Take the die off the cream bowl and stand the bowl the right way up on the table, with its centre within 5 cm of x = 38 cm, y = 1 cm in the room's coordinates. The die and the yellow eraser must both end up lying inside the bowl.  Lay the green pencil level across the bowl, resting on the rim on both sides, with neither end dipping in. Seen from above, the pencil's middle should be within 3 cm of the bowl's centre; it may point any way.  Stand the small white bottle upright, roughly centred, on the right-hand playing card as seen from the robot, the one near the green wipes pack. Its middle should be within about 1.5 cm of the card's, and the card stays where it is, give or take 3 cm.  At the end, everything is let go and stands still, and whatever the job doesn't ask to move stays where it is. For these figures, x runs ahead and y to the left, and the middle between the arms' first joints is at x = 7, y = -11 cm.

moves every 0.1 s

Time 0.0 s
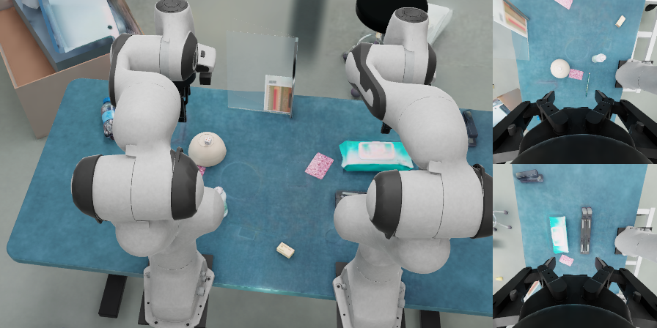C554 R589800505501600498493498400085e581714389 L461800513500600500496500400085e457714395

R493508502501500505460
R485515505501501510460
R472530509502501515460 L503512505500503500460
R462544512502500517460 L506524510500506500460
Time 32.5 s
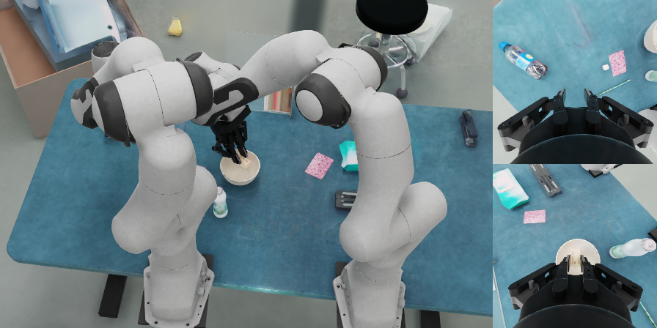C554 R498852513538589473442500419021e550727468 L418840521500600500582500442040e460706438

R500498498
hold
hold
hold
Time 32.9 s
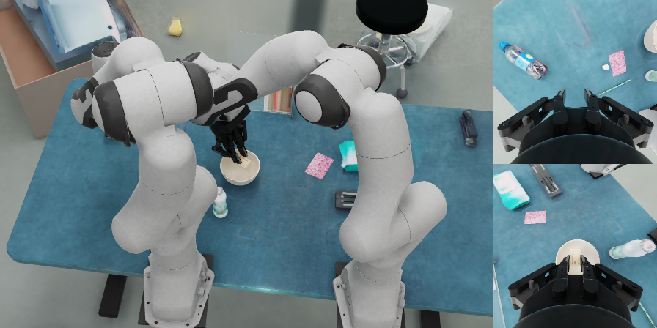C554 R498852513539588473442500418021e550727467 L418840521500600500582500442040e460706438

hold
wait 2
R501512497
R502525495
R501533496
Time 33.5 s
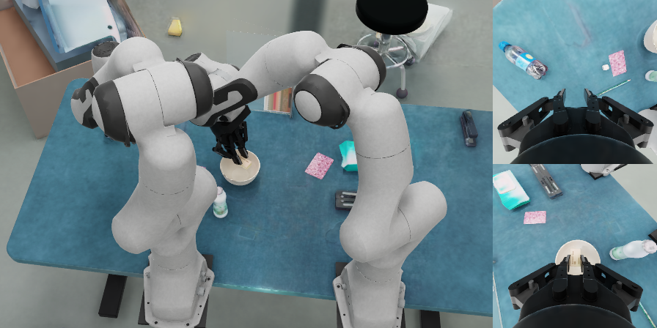C554 R498853512539588472443500418021e549727468 L418840521500600500582500442040e460706438

R498539499
R498536500
R499530501
R499521502
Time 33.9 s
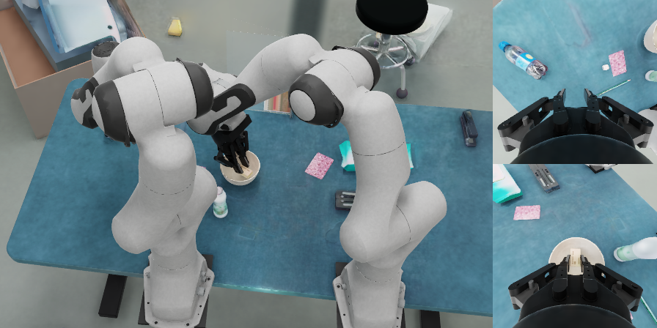C554 R499862511539587470442498419021e548731471 L418840521500600500582500442040e460706438

R499515502503499501490
R498510503503499501490
R498508503503499501490
R498508504504499501514
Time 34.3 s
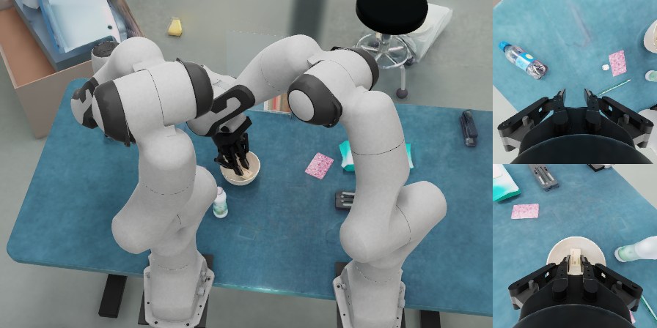C554 R499863510539587470442498418021e547732472 L418840521500600500582500442040e460706438

R498509504504499501513
R496495507504499502513
R494480509503499502506
R511464506506493513500
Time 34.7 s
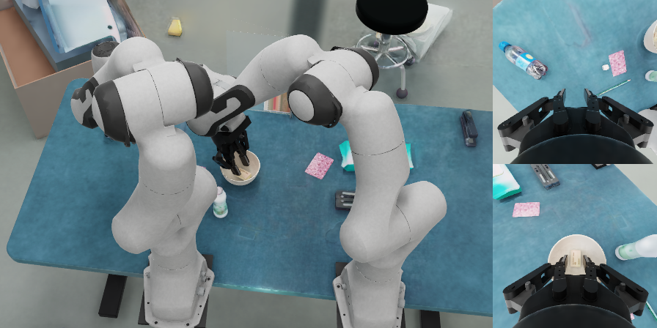C554 R498862512538588472444498418034e549730470 L418840521500600500582500442040e460706438

R528451503510487523500
R547443495512483532500 L511508499496497502500
R564439485513482535500 L522516497493494504500
R572441479514482535540 L542531495490491506500
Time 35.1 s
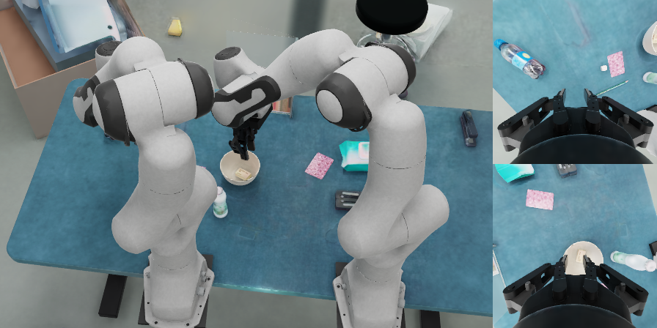C554 R505848516511598482460488409036e562716456 L421841521499600497583499445040e460706438

R560457478513487525540 L537529496492493506500
R556462478514487523538 L547538494492492506500
R539475482511491517528 L531529495495494504500
R542472485512488522519 L539536494494493505500
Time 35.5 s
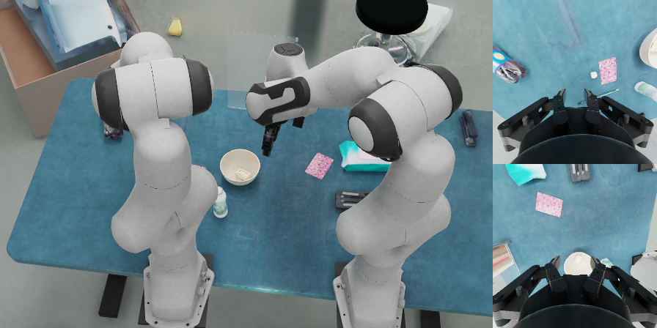C554 R519836512488599491475488404070e575707432 L434849519496599488587498451040e459707444

R548466487513486527509 L549543494493492506500
R548465489515483533500 L552545495492490507500
R544466489517481536500 L552543497491489506500
R529477487513486526500 L536531502494492503500
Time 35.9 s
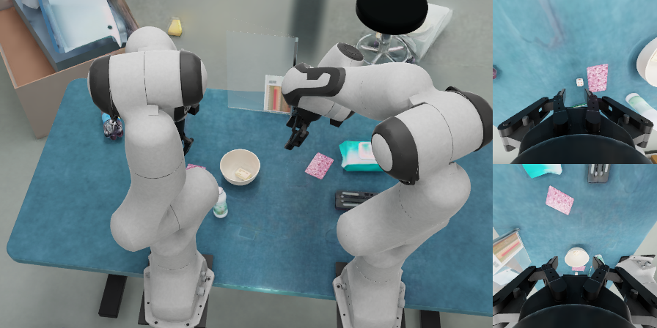C554 R531826512459591498493495400075e584706418 L448859516490597478591500458040e455709452

R515488485508491516500 L519520505497495501500
R503495486504495507500 L506511507499497501500
R496500488501497503500 L501506506
R496501490 L499504504
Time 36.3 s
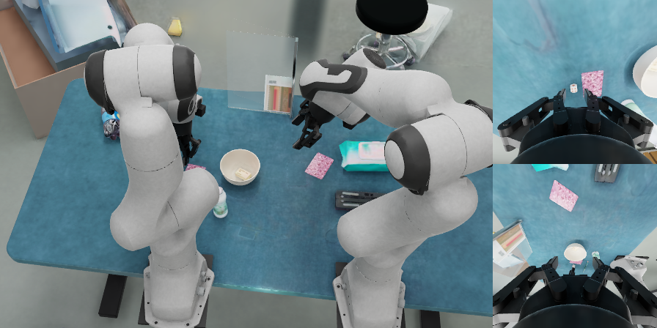C554 R534824511451587500499500400075e589707413 L451861517490597476592499461040e453710457

R499502492 L499504503
R501502493 L500504502
R502502493 L501504501
R502501495 L501503501
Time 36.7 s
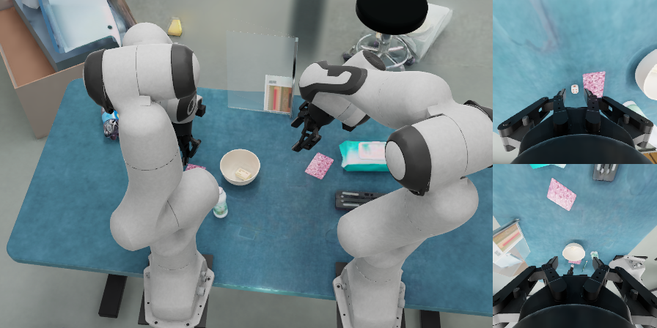C554 R533824509450587500500499400075e589707413 L450862517489596476592500462040e452711458

R501500497 L501502501
hold
hold
hold
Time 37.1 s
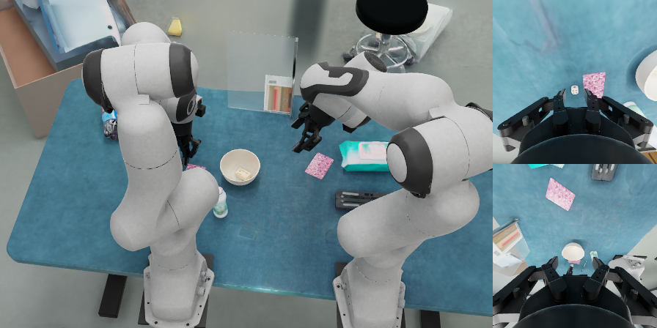C554 R534824508450586500500500400075e589707412 L451863517490596475592500462040e451711459

hold
hold
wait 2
L498505498500495500500
L497511496501489499500
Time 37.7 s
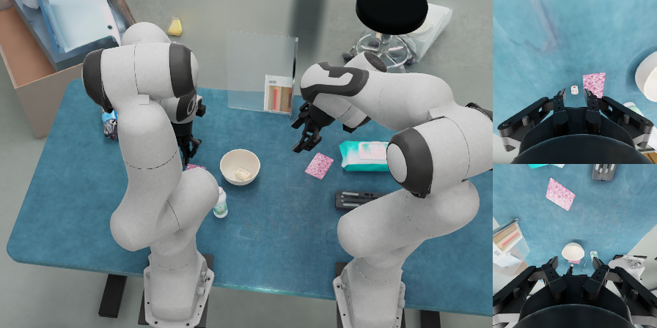C554 R534824508450586500500500400075e589707412 L451863517490596475593500464040e451711459

L497516495501489499500
L497520494501491499500
L498519494500495499500
L500515495500497499500
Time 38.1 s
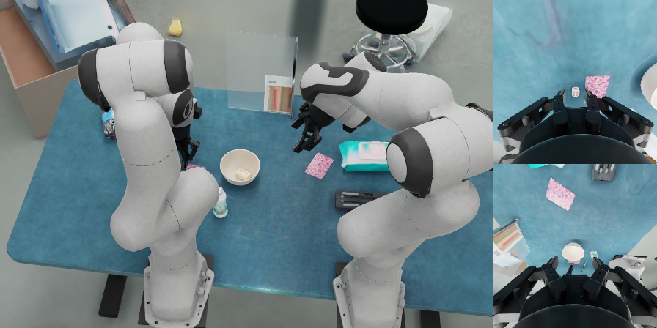C554 R534824508450586500500500400075e589707412 L450867516492596475596500472040e448713461

L501510496
L500506498
L500504499501500499460
L499504499501500500460
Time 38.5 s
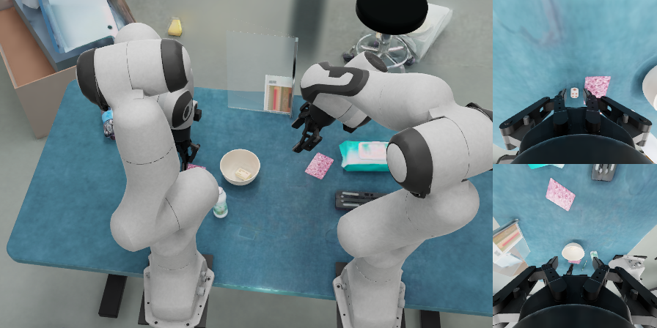C554 R534824508450586500500500400075e589707412 L450868516493596474596500473032e447713463

L499504499501500500464
L499504498501500500473
L501503498500500499482
L501503498500500499484
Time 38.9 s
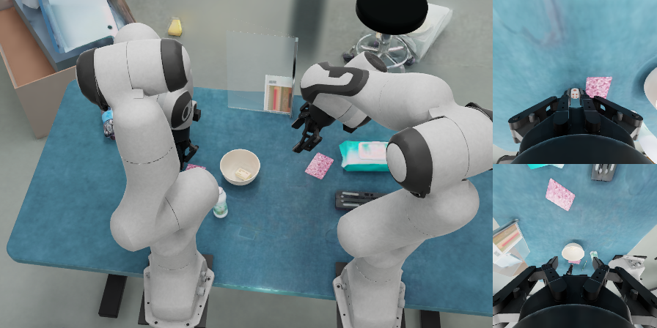C554 R534824508450586500500499400075e589707412 L449868516493596475596500473016e448713462

L505490497500500499484
L509476496500501499484
L529463492500505499490
L546452486500509501490
L560447480500512502490
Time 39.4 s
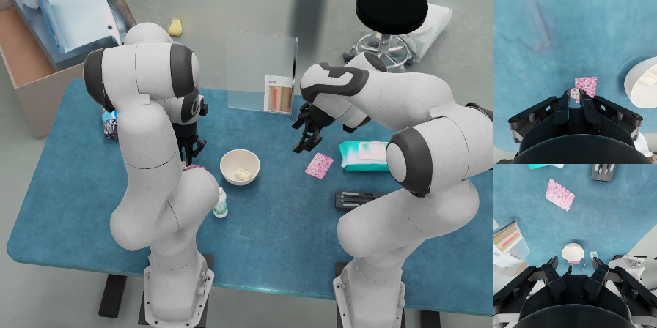C554 R534824508450586500500499400075e589707412 L458862517495597475596497471016e454711457

L566445476500514503490
L566446473500514503490
L563448473500514503490
L562457474500514502490
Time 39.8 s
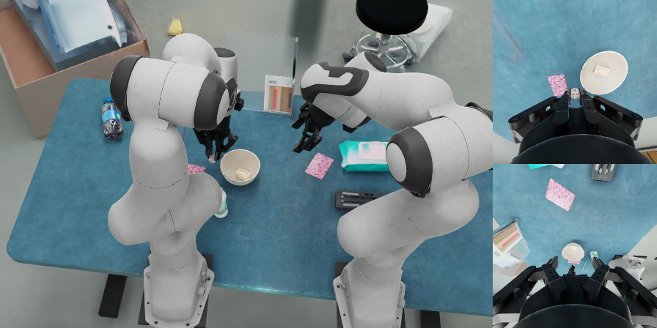C554 R534824508450586500500499400075e589707412 L480848512490597477591500458016e467707442

L563466475500514501490
L546499481499513500490
L529528486498513500490
L513544491497509499490
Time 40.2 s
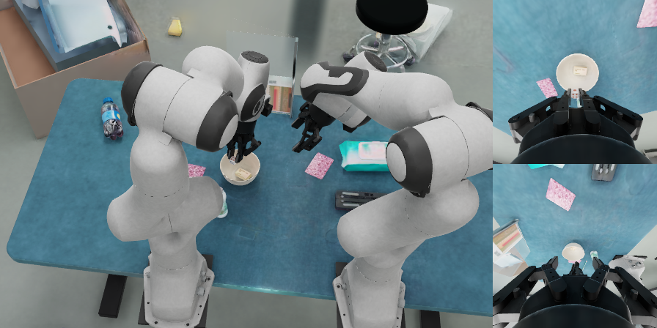C554 R534824509450586500500499400075e589707412 L493847508484597482584504446016e471707436

L506551494496506498490
L505545496495502497490
L506537498496501497490
Re495500498 L506527500497500497490
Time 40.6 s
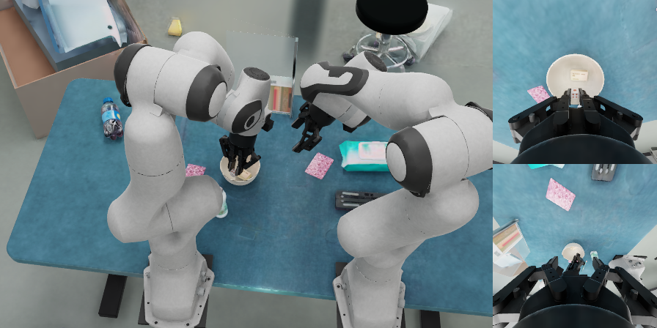C554 R534824509450587500500499400075e589707412 L493860506483597480581502442016e466709452

Re495500498 L505520501498499498490
L504512502
L503507502
L503503503
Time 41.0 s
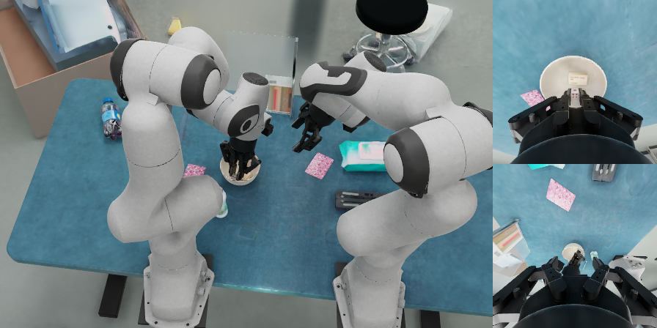C554 R534824509450587500500499400075e588707412 L494864506485597479582500443016e463711458

L502501503
L502501503500500500514
L502501503500500500514
L504488507500500499514
